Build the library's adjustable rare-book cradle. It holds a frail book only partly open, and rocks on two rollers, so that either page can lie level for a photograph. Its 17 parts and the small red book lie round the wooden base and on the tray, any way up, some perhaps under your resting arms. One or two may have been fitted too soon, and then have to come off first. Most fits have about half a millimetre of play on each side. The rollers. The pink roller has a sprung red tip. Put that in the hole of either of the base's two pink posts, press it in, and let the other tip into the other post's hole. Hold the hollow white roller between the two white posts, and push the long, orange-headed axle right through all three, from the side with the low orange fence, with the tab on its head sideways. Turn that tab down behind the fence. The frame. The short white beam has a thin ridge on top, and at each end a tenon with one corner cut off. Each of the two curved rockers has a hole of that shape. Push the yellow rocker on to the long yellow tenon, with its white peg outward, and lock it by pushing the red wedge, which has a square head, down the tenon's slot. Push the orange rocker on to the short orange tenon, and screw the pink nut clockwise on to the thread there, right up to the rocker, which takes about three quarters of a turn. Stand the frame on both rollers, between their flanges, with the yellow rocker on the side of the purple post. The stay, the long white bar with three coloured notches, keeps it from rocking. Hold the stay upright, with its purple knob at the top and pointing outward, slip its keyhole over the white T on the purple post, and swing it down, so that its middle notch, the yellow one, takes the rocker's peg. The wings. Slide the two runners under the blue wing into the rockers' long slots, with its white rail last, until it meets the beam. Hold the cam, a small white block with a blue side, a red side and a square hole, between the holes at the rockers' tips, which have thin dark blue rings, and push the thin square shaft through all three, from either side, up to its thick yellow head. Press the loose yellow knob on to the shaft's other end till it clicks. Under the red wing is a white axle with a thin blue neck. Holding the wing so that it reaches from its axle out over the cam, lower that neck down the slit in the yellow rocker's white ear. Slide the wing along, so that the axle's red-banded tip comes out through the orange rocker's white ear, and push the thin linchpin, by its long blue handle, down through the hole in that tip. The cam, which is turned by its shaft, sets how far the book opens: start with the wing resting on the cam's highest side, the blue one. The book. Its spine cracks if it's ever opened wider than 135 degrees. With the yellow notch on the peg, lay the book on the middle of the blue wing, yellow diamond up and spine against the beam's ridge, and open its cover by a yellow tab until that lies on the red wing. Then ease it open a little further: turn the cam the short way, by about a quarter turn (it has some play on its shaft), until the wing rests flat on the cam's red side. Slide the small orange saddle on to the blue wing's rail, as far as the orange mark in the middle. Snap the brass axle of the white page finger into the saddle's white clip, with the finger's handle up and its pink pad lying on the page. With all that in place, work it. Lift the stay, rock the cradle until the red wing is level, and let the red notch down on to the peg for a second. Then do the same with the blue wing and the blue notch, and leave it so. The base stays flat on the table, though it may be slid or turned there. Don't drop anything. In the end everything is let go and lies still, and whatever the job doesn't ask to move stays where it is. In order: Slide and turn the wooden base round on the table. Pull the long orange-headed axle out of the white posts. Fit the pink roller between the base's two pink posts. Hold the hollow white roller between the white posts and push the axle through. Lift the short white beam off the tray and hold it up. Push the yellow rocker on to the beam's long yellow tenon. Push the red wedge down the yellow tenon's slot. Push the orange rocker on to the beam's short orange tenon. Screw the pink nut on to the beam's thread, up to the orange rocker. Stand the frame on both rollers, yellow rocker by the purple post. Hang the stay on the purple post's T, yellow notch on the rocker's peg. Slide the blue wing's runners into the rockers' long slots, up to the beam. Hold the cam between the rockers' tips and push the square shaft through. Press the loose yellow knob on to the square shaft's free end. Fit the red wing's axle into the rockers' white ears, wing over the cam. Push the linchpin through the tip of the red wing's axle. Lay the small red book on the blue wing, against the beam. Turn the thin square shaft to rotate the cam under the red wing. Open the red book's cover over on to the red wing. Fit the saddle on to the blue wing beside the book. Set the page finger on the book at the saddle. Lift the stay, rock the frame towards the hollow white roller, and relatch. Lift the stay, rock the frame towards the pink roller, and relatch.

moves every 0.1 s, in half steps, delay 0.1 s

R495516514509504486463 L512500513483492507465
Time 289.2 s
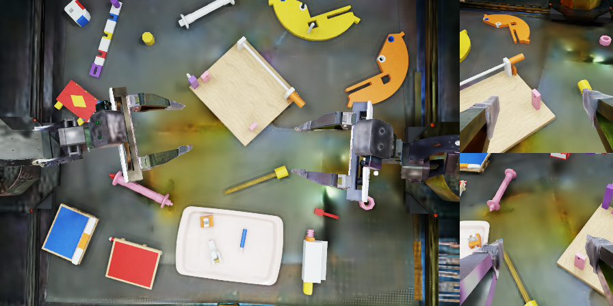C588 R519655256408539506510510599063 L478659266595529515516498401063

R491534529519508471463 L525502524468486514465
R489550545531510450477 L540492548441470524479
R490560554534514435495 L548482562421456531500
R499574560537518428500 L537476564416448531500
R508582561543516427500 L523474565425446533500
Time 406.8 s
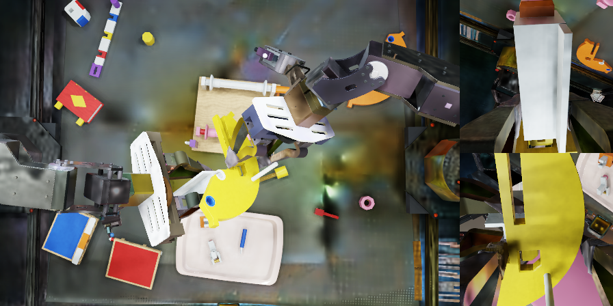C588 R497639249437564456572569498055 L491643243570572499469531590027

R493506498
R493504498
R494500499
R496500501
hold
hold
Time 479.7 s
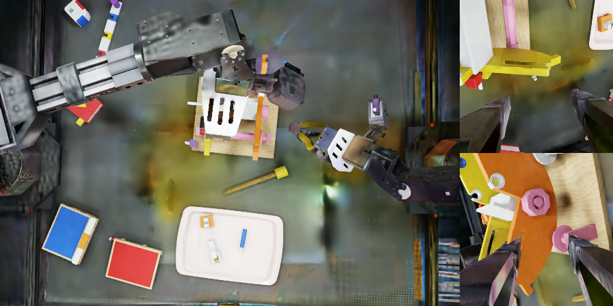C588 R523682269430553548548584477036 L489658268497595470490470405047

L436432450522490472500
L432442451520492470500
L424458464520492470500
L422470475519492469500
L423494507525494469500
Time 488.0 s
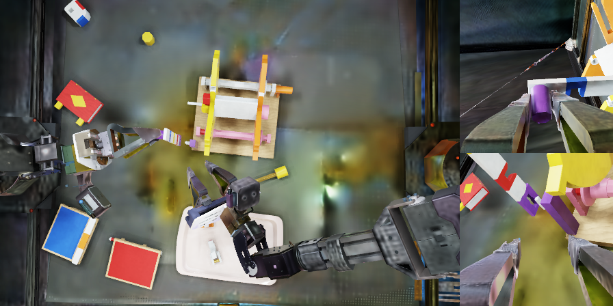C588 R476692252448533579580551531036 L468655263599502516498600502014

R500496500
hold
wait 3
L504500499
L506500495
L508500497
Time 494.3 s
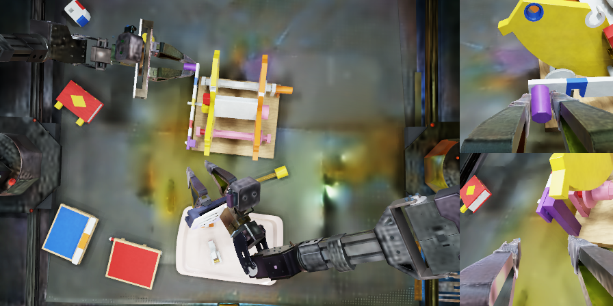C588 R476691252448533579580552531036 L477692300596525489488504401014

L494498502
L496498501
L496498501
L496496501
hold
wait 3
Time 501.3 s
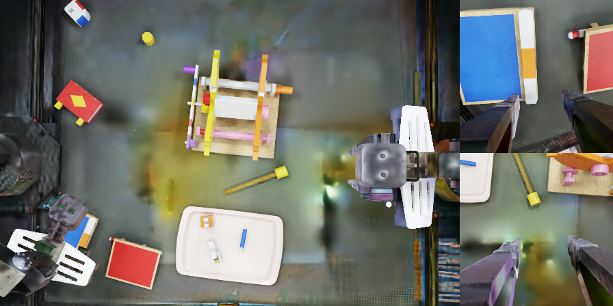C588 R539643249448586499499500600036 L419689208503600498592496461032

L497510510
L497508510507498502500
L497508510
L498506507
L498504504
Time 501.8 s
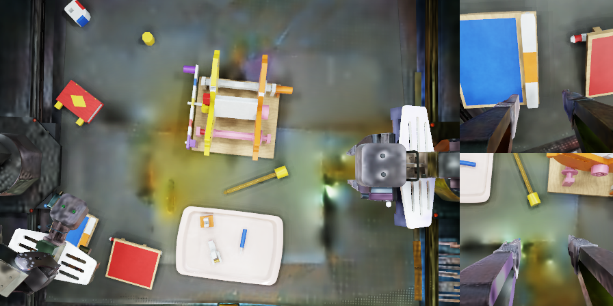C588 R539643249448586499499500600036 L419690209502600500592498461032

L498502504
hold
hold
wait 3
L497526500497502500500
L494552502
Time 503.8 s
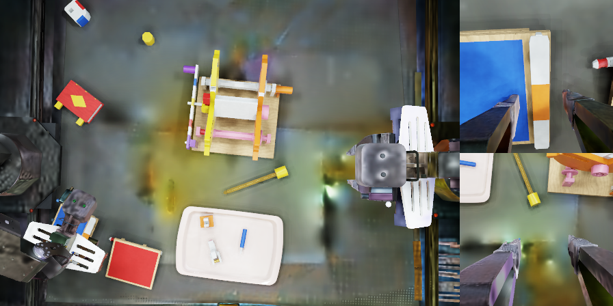C588 R539643249448586499499500600036 L418703210502600500592498461033

L499502498497500500467
L500500500499502498481
L500500500500502500488
L500502500500502500488
L501500502500502500488
R500500497 L504470499
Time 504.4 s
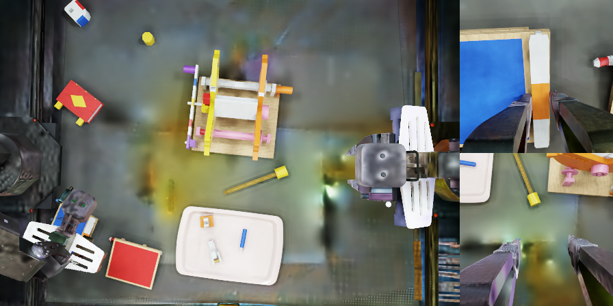C588 R539643249448586499499500600036 L418703210502600499592498461013

R499500498 L506442498
L549408482495512504490
R498500497 L586390469490524507490
L620390474484528509490
L633398479483532510490
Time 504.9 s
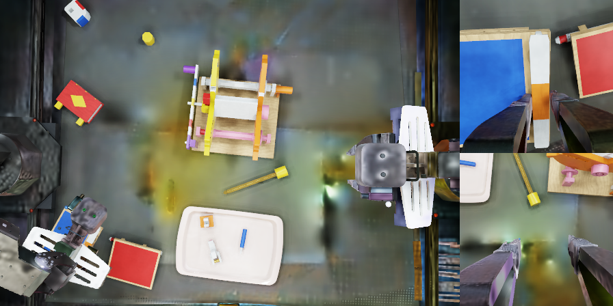C588 R539643249448586499499500600036 L426689207497600497586501449013

L642406495478536507490
L647408504474540504490
L648410526470540497490
L647410541468542494490
L642412562466544488490
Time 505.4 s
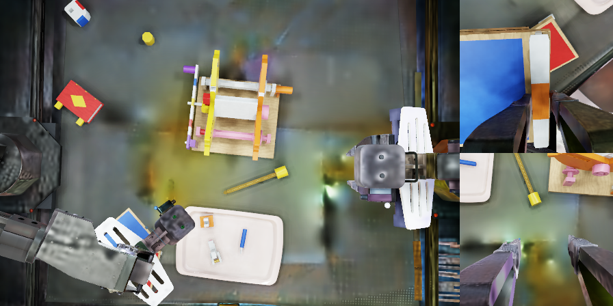C588 R539644248449586499499500600036 L455672208488597481564493424013

L635414577465546483490
L625420597466548478490
L615422609466550470490
L599436626467552465490
L590448637468552459490
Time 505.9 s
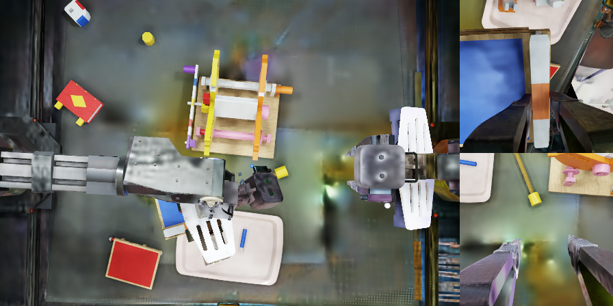C588 R539644248449586499499500600036 L480660224486592463531469410013

L570488620474544462490
L552520595478534464490
L530524540487520475490
L514514499494508485490
L504498485496502491490
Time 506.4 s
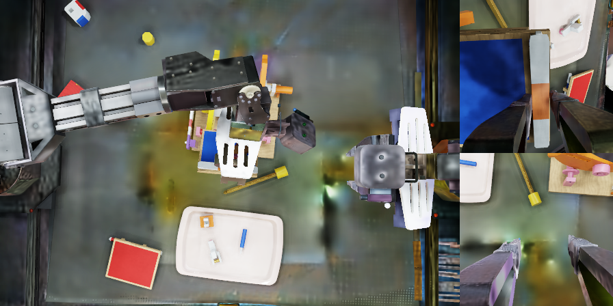C588 R539644248449586499499500600036 L494665248493586449493449414013

L502486486497502492490
L502476489499502491490
L502474489500502493490
L500474490498502494490
L500474490498502494490
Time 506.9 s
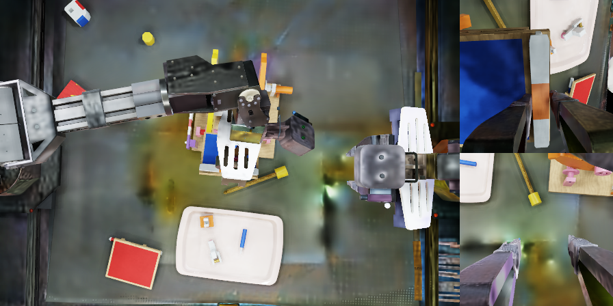C588 R539644248449586499499500600036 L495667247494586449493448415013

L501474492498502494490
L500478493498502494490
L502486499
L502490503
L501496504
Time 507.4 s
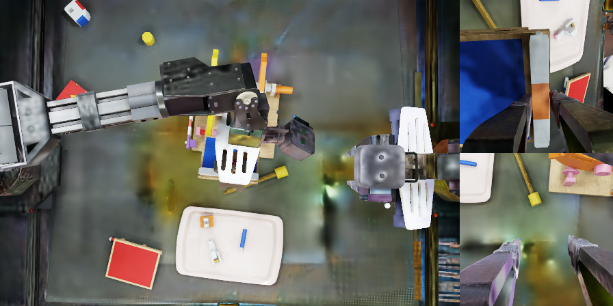C588 R539644248449586499499500600036 L495664245495585448491447415013

L501498504
L501498504
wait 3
L505506506504498499490
L507512510508496501490
L507512512506496501490
L504510512
L505510511
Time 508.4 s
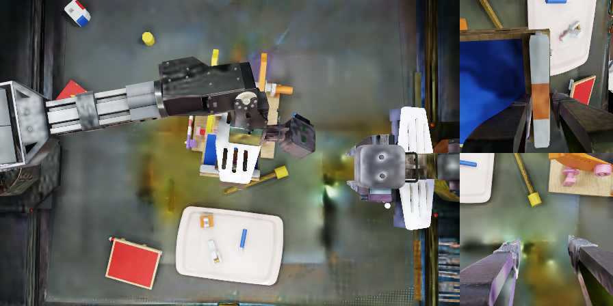C588 R539644248448586499499500600036 L495665246496586450491450414013

L504512512
L502514513
L503516515
L502518513
L502520513
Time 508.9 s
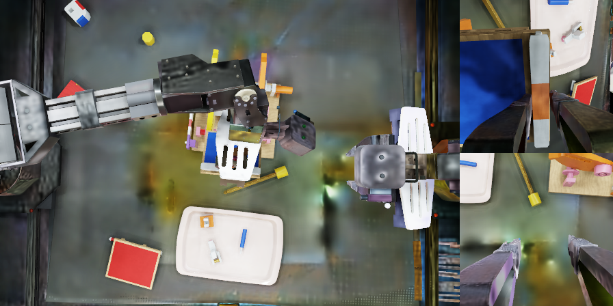C588 R539644248448586499499500600036 L496665248497587450491450414013

L501520514
L501522514
L502520513
L501522514
L501520512
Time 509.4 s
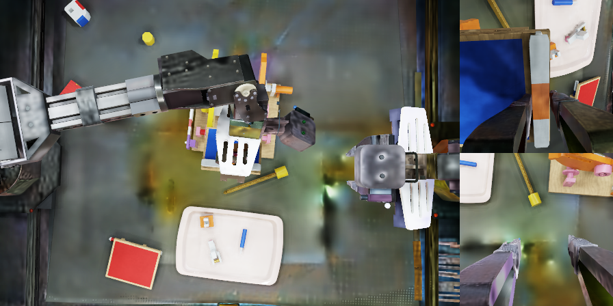C588 R539644248448586499499500600036 L496665249497587450491450414013

L503518510
L501518509
L501516509
L501516509
L501518512
L503514510
L501508509
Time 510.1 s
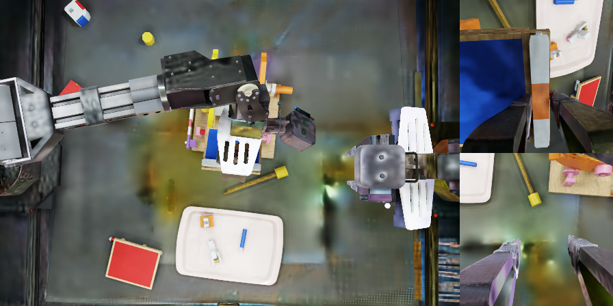C588 R539644248448586499499500600036 L496667249496586450491450414013

L500504507
L499504508
L499504508
L499504508
L499504508
L499502508
L499502508
L500502507
L499502506
L499502506
L499502506
L500502507
L499502506
L499502506
L499502506
L499502506
L499502506
L499502506
L500500507
L500498507501498502490
L501502512
L501504514
L502506516
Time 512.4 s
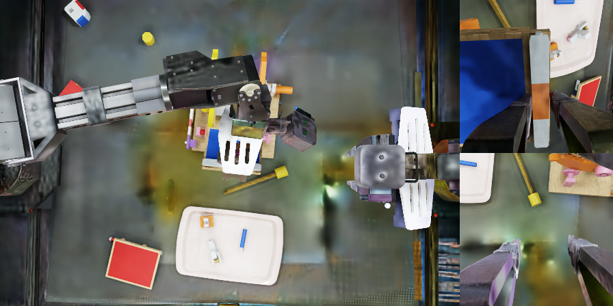C588 R539643248448586499499500600036 L496667249496586450491449414013

L501506519
L501508519
L501506519
L501506519
L501506519
L501506519
L501506519
L501508519
L501508519
L503506520
L503506520
L501506519
L501508519
L501508519
L502500516
L501494512
L502498516
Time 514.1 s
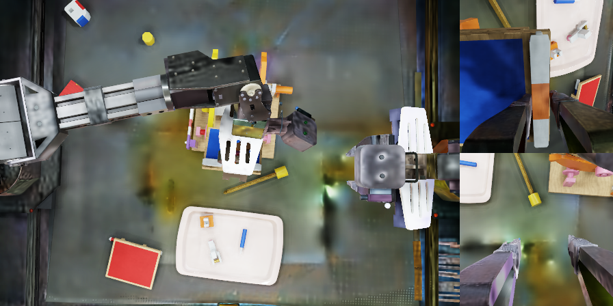C588 R539643248448586499499500600036 L496667249495586449491449414013

L501500519
L501504522
L502506523
L502506523
L502506523
L502504523
L502506523
L502506523
L502506523
L502506523
L502506523
L502506523
L502506523
L502506523
L502504523
L502506523
R509528509507508482500 L502506523
R516554515516514468500 L502506523
R526580528539524452500 L502506523
R535592544557532443500 L502504523
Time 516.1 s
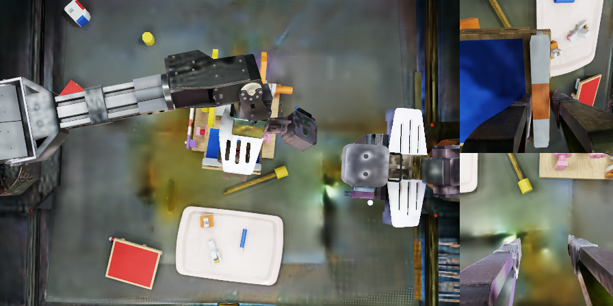C588 R540650251460591508506494600036 L496667249495586449490449414013

R525570551579534455500 L502504523
R517544557592532467500 L502506523
R491506541601524493500 L502506523
R471482528604516510500 L502506523
R445468496601502533500 L502506523
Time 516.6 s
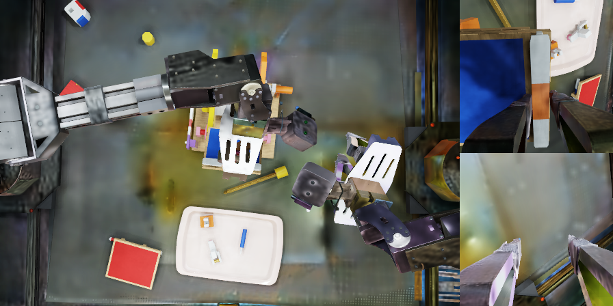C588 R543661261491574567524437574036 L496667249495586449490449414013

R424462471596492546500 L502506523
R407478447581480550500 L502506523
R399496433567472550500 L502506523
R393532435546472543500 L502506523
R394562444534472532500 L502506523
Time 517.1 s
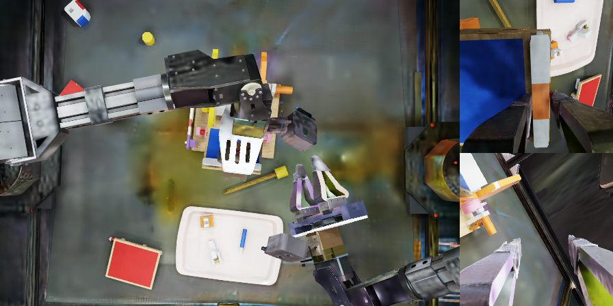C588 R524659253470517594546417530036 L496667249495586449490449414013

R408576458522476523500 L502506523
R420580469516478518500 L502506523
R443562482509484513500 L502504523
R461542491505490511500 L502504523
R480514497503494508500 L502506523
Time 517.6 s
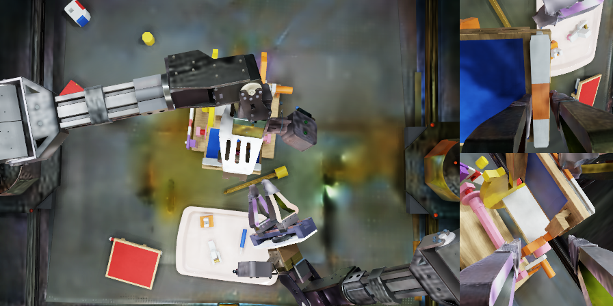C588 R506678244453499588553419526036 L496667249495586449490449414013

R491496501502498506500 L502504523
R498486504 L502504523
R501484504499500506500 L502504523
R501484504499500506500 L502504523
R501484504 L502504523
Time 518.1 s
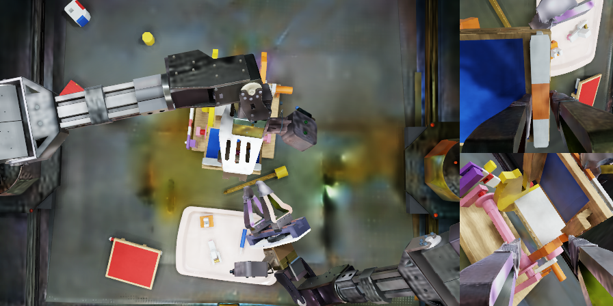C588 R504680244452498587553419527036 L496667249495586449490449414013

R501484504 L502504523
R501486504 L502504523
R501486502 L502504523
R501492502 L502504523
R503496500 L502504523
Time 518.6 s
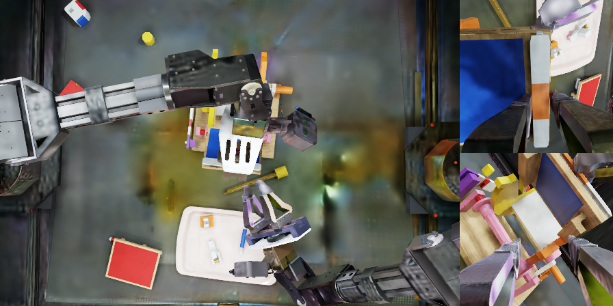C588 R503678244452497588554421527036 L496667249495586449490449415013

L502504523
L502504523
L502504523
L502504523
L502502513
L500500507502498499490
L501498502502500499490
L499496496
L499496496
L495498494502502499490
L492500489503504500490
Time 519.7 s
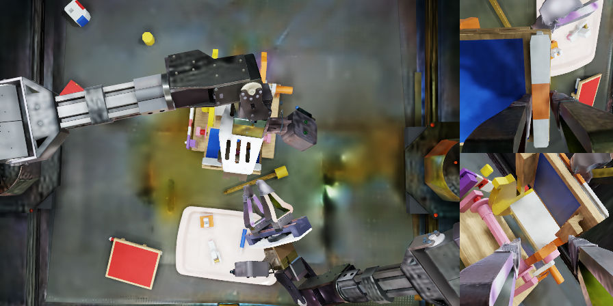C588 R504678244452497588554421527036 L496667249495586449490449414013

L492502493
L492504496
L495500496
L494502495
L495500496
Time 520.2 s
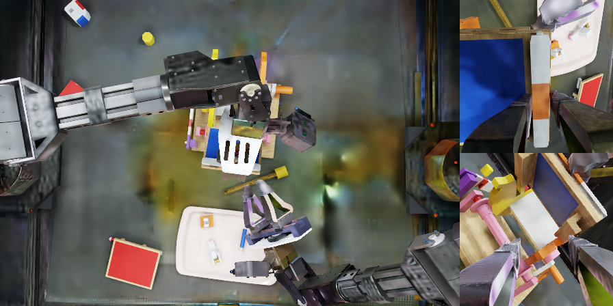C588 R504678244452497588554421527036 L496667249495586450490450414013

L494502495
L495500496
L495502494
L495500494
L495502494
L495500496
L495500496
L495500494
L495500494
L495500494
L495500496
L495500494
L495500496
L496498491505500504490
L499498486506500505490
L500496483506500505490
L503492480501502504490
L504490475497506502490
L504490472497508500490
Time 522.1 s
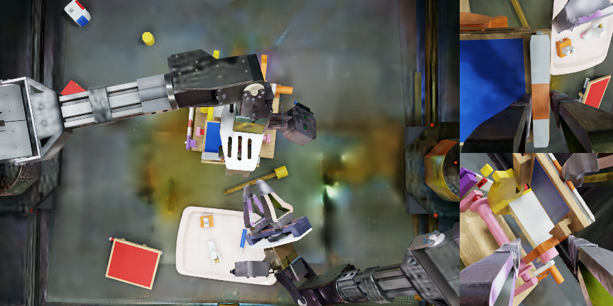C588 R504678244452497588554421527036 L495669252492588454496454412013

L502488469496508498490
L501486464496508498490
L501484464495508496490
L501484464495508496490
L501484464496508498490
